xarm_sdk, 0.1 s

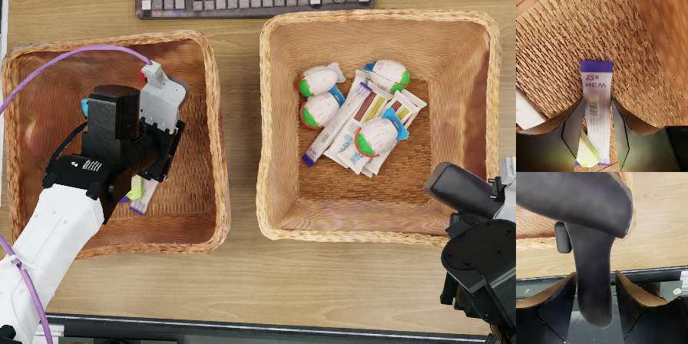R 205 -192 236, 40 -3 -92, -7 -100 0, 40. L 344 241 21, 35 -16 -93, -41 -91 0, 29. Camera 286 -11 855, 3 11 -99, 2 -99 -11
right.set_servo_cartesian([205.4, -191.6, 236.1, -179.7, -23.5, -4.4])
right.set_gripper_position(411)
left.set_servo_cartesian([344.2, 240.6, 21.3, -180.0, -22.3, -24.4])
left.set_gripper_position(300)

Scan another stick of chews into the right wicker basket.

right.set_servo_cartesian([205.7, -191.4, 235.8, -179.7, -23.4, -4.4])
right.set_gripper_position(0)
left.set_servo_cartesian([344.4, 240.8, 45.0, -181.1, -23.4, -24.5])
left.set_gripper_position(254)
